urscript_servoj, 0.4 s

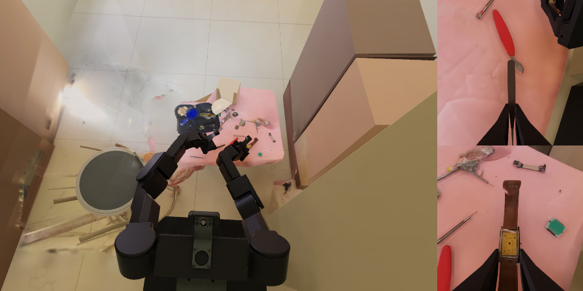R joints -36 -4 33 -53 -30 -75 28, 561 -184 37, 50 -53 -69, -73 -68 0, 23. L joints 51 -8 -54 38 49 -40 -46, 551 -8 48, 10 -60 -79, -87 -44 22, 7. Camera -5 -33 1332, 41 0 -91, 5 -100 2
servoj([-0.6243, -0.0694, 0.5718, -0.9223, -0.5267, -1.3012, 0.4895]) # right
rq_move(196) # right
servoj([0.8929, -0.1338, -0.9486, 0.6665, 0.8601, -0.7058, -0.8050]) # left
rq_move(238) # left

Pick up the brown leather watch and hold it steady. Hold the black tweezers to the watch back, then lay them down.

servoj([-0.6254, -0.0638, 0.5703, -0.9324, -0.5249, -1.3000, 0.4831]) # right
rq_move(255) # right
servoj([0.8930, -0.1317, -0.9486, 0.6638, 0.8577, -0.7085, -0.7999]) # left
rq_move(255) # left
